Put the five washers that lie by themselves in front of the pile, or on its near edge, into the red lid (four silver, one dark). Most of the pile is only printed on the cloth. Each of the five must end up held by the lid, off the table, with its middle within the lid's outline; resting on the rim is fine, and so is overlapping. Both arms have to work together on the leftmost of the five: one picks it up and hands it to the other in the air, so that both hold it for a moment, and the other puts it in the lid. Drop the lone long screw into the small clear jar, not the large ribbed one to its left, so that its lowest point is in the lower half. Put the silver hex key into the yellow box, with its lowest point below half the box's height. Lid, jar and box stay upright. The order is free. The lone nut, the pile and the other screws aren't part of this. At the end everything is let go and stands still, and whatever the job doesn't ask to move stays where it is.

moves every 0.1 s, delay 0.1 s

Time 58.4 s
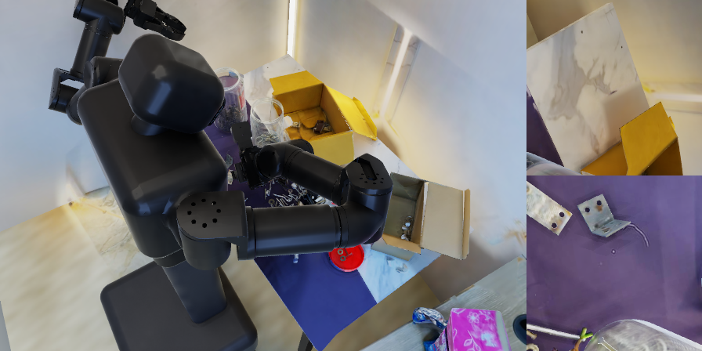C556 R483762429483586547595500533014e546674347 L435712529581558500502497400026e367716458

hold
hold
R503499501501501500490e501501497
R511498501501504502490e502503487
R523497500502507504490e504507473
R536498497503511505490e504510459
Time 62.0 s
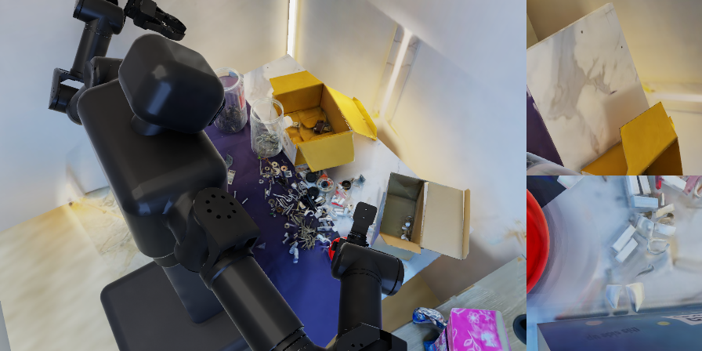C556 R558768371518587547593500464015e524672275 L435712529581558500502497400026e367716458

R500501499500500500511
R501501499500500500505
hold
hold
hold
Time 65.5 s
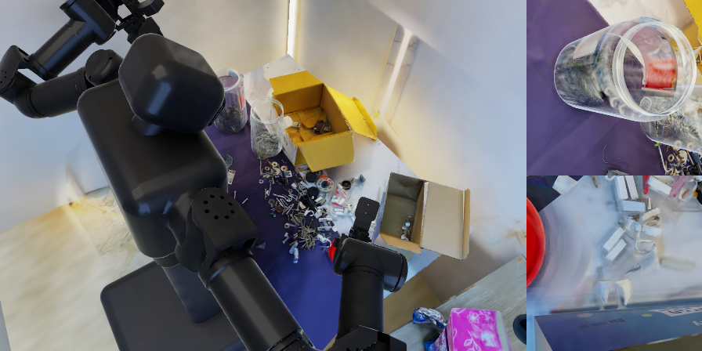C556 R558762370518587547593500464026e522669274 L431716495556581483470501405026e346692444

hold
L500503500e500501500
L502509498500502501500e501503500
L505517495499504502500e502506501
L509524491498505502500e504509502
L512531486498507503500e505511501
L515536481499508503500e506513501
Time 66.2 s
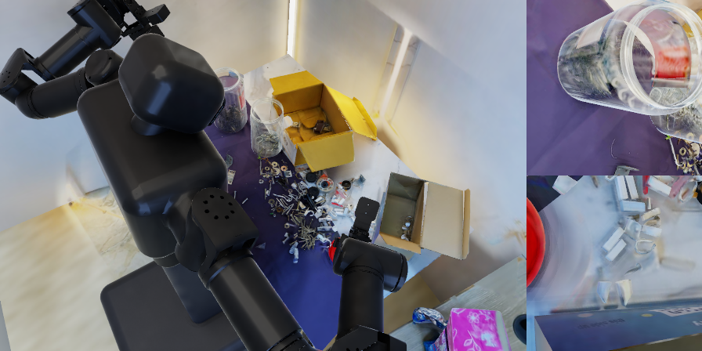C556 R558762370518587547593500464026e522669274 L433726492552583479464498407026e347695444

L518539476499510503500e507515501
L519541471498512503500e508516501
L521541465498514503500e509517501
L523540460499515502500e510517500
L524537456500516501500e510517499
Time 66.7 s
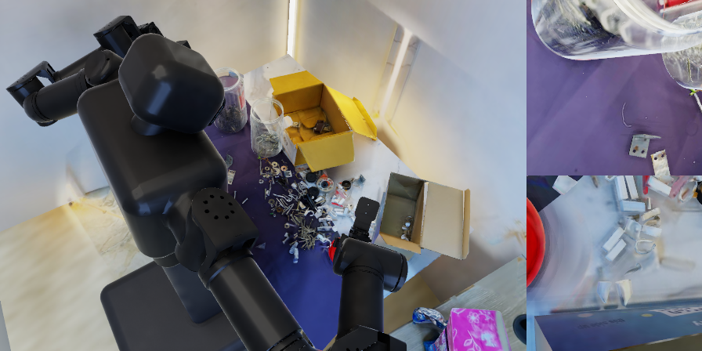C556 R558762370518587547593500464026e522669274 L442746478541586469446495416026e351702444

L523533453500516501500e510517499
L523529450499516500500e511517498
L522524449499516499500e510516498
L520520450500516498500e510514497
L518515452501515497500e509512497
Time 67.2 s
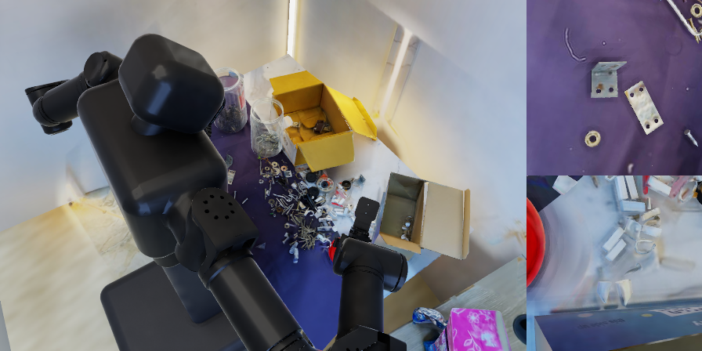C556 R558762370518587547593500464026e522669274 L452761454530587461425496434026e356710443

L516510455500514497500e508511497
L513507460500512497500e507510498
L510504468500510497500e506508498
L508502476500507498500e505506499
L505501486500504499500e503504500
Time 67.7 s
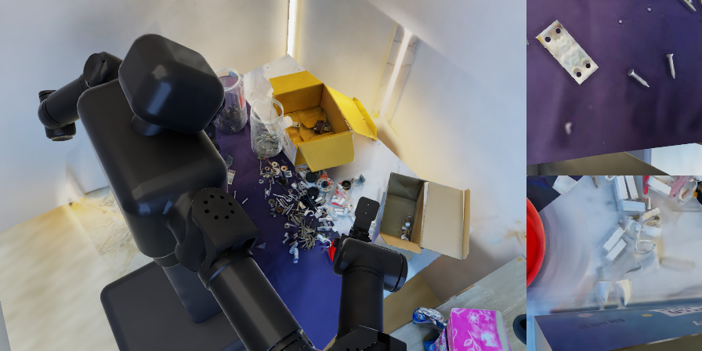C556 R558762370518587547593500464026e522669274 L457765437526586457414500449026e358713442

L502500493e502502500
hold
hold
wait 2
L500504501
L499509501
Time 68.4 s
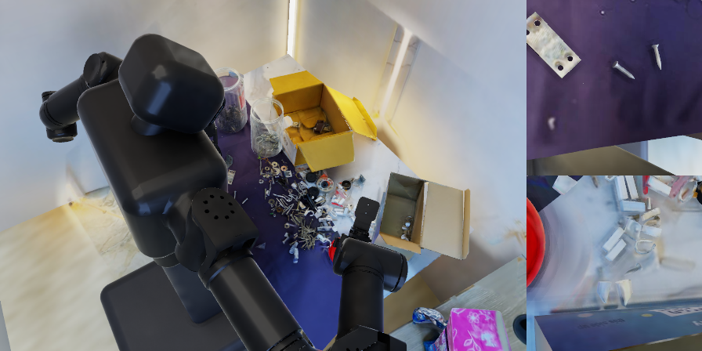C556 R558762370518587547593500464026e522669274 L458765435526586456413501451026e359714442

L498513501
L497513500e496494505
L497509500e496494507
L497507500
L498507500
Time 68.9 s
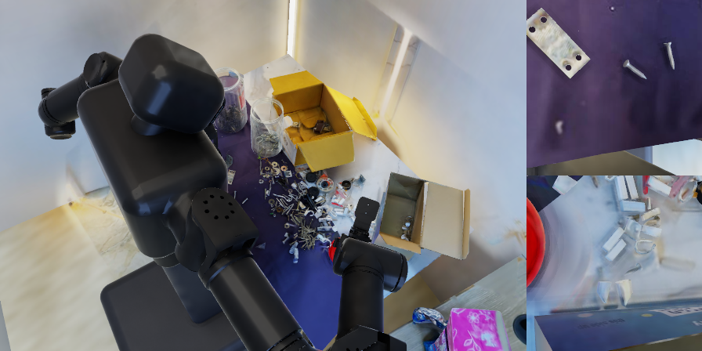C556 R558762370518587547593500464026e522669274 L457770436526586456413501450026e358713443

L498507499
L498506499
L499504499500500500481
L499502500500500500481
L498502501500500501486
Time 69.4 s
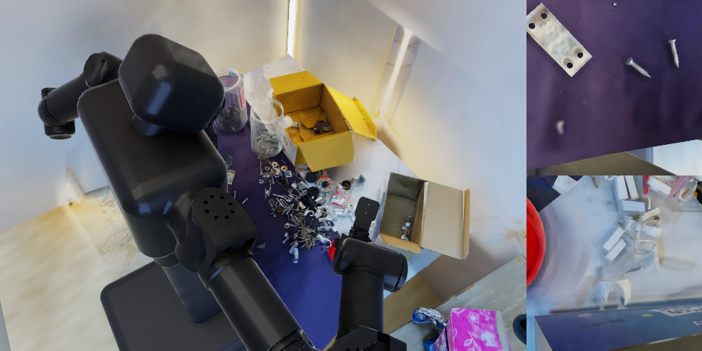C556 R558762370518587547593500464026e522669274 L458771435526586456413501451014e358713443

L498503501500500501494
L498503501500500501494
L498503501500499501494
L498496501
L498490501
L500486500
L500485500
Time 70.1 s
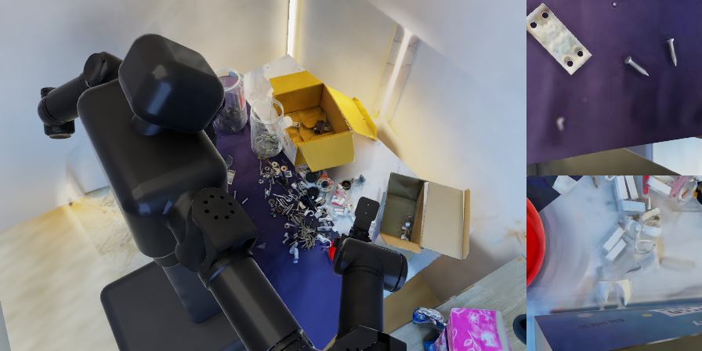C556 R558762370518587547593500464026e522669274 L457768436525586456413500450014e358712443

L500490501
L500489501e498495508
L500487500e498495510
L500490500
L500496500
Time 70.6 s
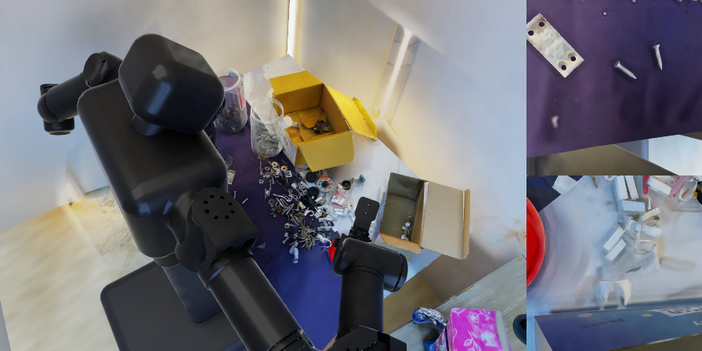C556 R558762370518587547593500464026e522669274 L457763436526586456413501450014e358712445

hold
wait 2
L509498498500502496490e503503502
L534491493499505486490e512512505
L565479486497508474490e524523511
L588459478495510464490e536530516
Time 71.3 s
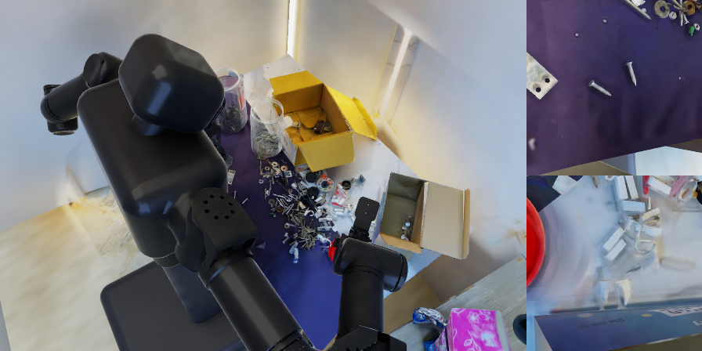C556 R558762370518587547593500464026e522669274 L470759433539579452412517456014e363716448

L597436470493511456490e545532520
L591415466490511453490e550529522
L573403467487511455490e552523523
L551403472487509460490e548517522
L531419480489507469490e539510518
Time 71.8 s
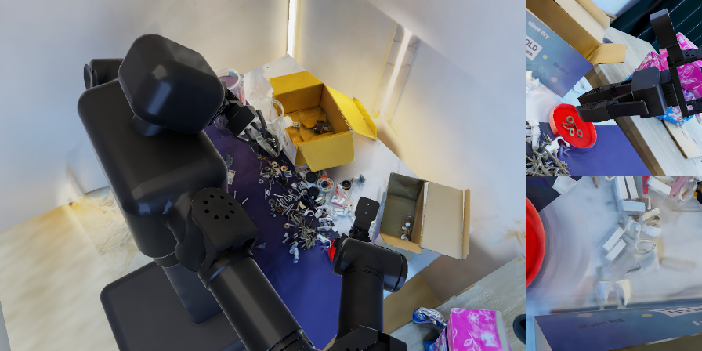C556 R558762370518587547593500464026e522669274 L511712415570516431443572459014e384727458

L515448488493505481490e525505511
L506479496497502492490e511502505
L501495498
hold
hold
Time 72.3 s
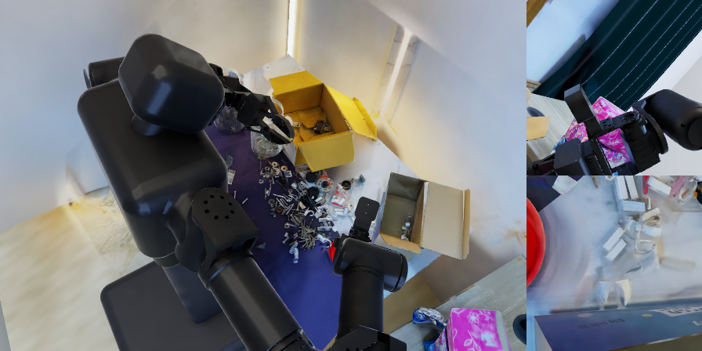C556 R558762370518587547593500464026e523670274 L514703414569505428451576457014e391729461

hold
R498501502501499501500e500500500
R493501508503498503500e502502502
R486503516505498507500e505504505
R478504523507497512500e508507508
R472503529509495516500e509509510
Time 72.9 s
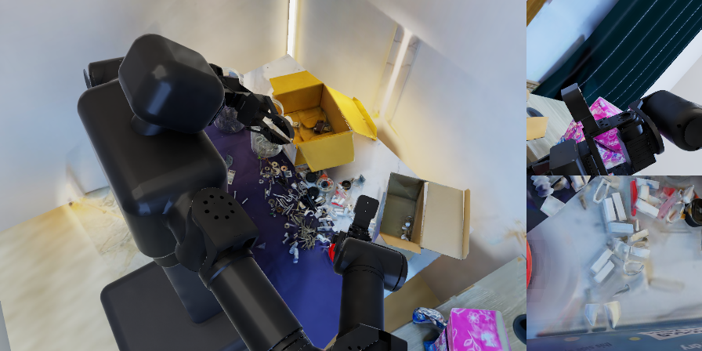C556 R553762376507584553594512468026e524671276 L513703413569504428451576457014e391729461

R468499534511494518500e510512512
R465494539514494520500e511514514
R462488542516494522500e511515516
R461482543517493524500e512517518
R462475542519492525500e511520520
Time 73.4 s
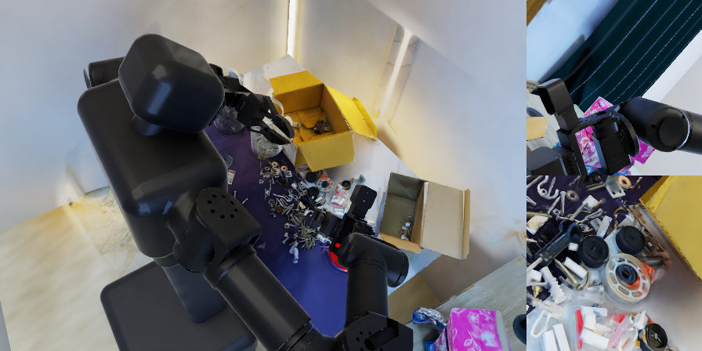C556 R533756397470563572584553489026e529678283 L513703413569504428451576457014e391729461

R466469540520492525500e509522520
R470463537522493525500e508523521
R475458533523494524500e506523521
R482457526523494523500e504524521
R488456520524494522500e502525521
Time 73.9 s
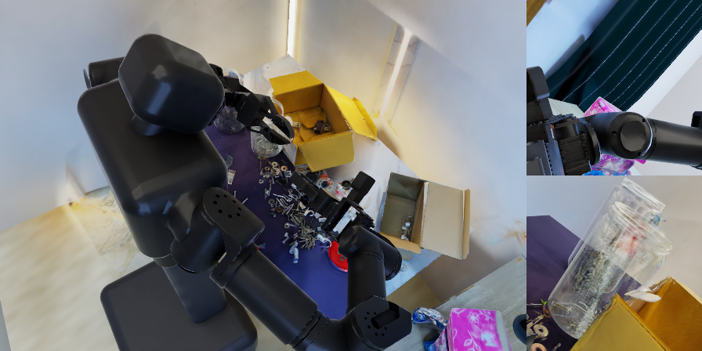C556 R518735415442509581552581528026e533689293 L513703413569504428451576457014e391729461

R494457514525495521500e500525521
R499461508524496520500e499524520
R504466502523497518500e497523519
R507471498521498515500e496521517
R508476495519499513500e495519515
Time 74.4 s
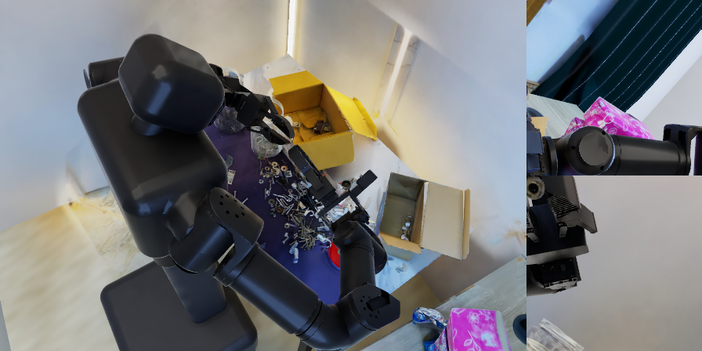C556 R518714418441455567521572566026e533700303 L513703413569504428451576457014e391729461

R508481493518500512500e494517513
R508487492515500510500e494515512
R506492493512500507500e495512509
R506494494509501505500e496509507
R503498497505501503500e497505504
